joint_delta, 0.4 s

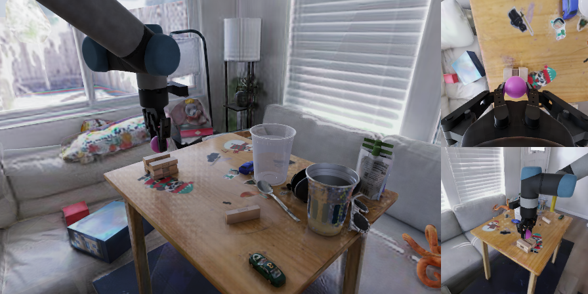R joints -174 -73 109 -126 -90 16, 523 195 91, -1 0 -100, -17 -98 0, 45. Camera 126 -455 388, 65 66 -39, 71 -71 -2

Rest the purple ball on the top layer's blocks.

R500511512477500500460
